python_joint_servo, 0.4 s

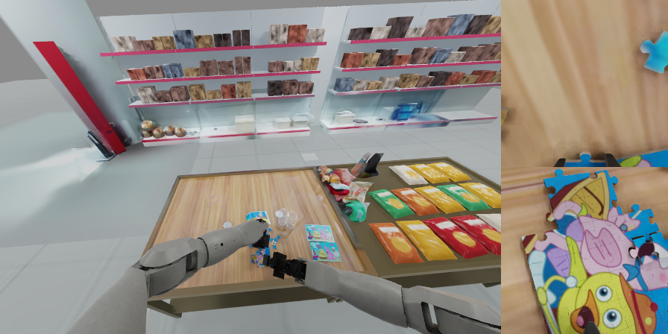R joints -25 -37 79 84 -16 -15 4, 446 -17 16, 40 55 -74, 91 -31 26, 0. L joints 50 20 -94 -62 116 43 -44, 534 24 15, 0 0 -100, -27 -96 0, 19. Torso joints -208. Base. Camera 154 60 926, 77 -1 -64, -4 -100 -4
right.servo_j([-0.444, -0.654, 1.371, 1.467, -0.288, -0.270, 0.070])
right.gripper.move(0.000)
left.servo_j([0.866, 0.344, -1.639, -1.090, 2.019, 0.754, -0.774])
left.gripper.move(0.019)
torso.move(-0.208)
base.move(0.000, 0.000, 0.000)

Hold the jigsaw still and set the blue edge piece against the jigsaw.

left.servo_j([0.867, 0.345, -1.638, -1.086, 2.016, 0.757, -0.774])
left.gripper.move(0.030)
